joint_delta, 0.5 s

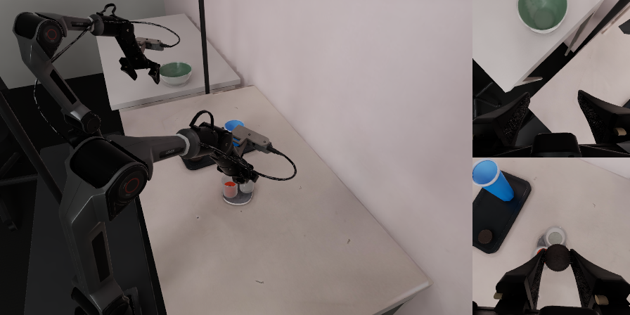R joints 30 103 -69 -5 34 5, 375 -81 100, 41 23 -88, 49 -87 0, 44. L joints 37 80 -52 3 49 -13, 230 480 144, 21 24 -95, 76 -65 0, 94. Camera 142 -600 702, 29 67 -69, 92 -39 0

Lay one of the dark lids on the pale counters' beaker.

R500508494503500501487 L500500500500500500501
